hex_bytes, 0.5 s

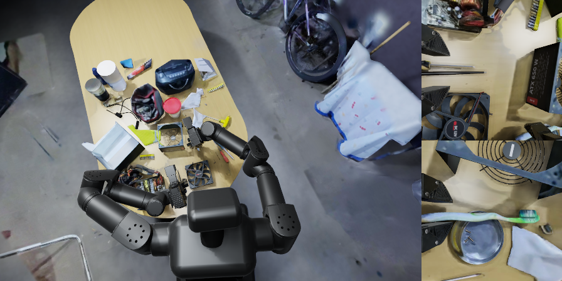R -97 1217 388, -8 99 13, 92 2 40, 30. L -181 1152 155, -12 93 36, 95 0 31, 45. Camera 1251, -1 95 32, 100 1 0

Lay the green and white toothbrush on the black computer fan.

7F67EC83C7EF7CA80EB8E800800800800800800957
